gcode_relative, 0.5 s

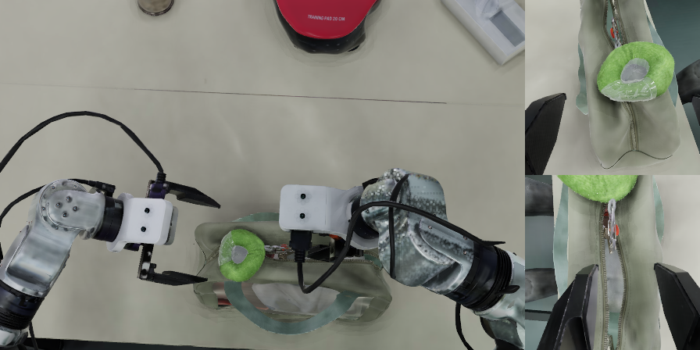R 255 -38 200, -3 45 -89, 100 1 -3, 35. L 242 89 191, -4 -87 -50, -99 10 -9, 83. Camera 86 10 953, 30 2 -95, 7 -100 0

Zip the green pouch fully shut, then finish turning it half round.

T1 G91 G1 X-8.0 Y12.2 Z1.2 A-4.3 B-0.4 C-0.3 S35.9
T2 G91 G1 X-1.1 Y5.9 Z-9.4 A-3.3 B-1.5 C-0.9 S83.4
